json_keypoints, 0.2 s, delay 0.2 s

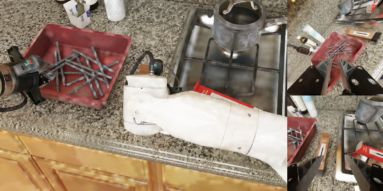R 551 29 98, 67 -3 -74, -6 -100 -1, 65. L 573 303 164, 69 -35 -63, -71 -48 -52, 16. Camera -13 -19 839, 60 9 -79, 6 -100 -7
{"right": {"points": [471.1, 33.3, 187.6, 553.9, 71.8, 98.9, 548.6, -13.2, 97.9]}, "left": {"points": [489.7, 344.9, 239.8, 560.0, 294.4, 154.8, 585.6, 311.5, 173.4]}}

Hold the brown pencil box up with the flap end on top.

{"right": {"points": [491.6, 80.0, 178.3, 568.6, 112.5, 82.4, 557.0, 28.7, 82.0]}, "left": {"points": [513.0, 359.7, 260.8, 574.7, 315.6, 166.1, 602.5, 327.7, 185.3]}}
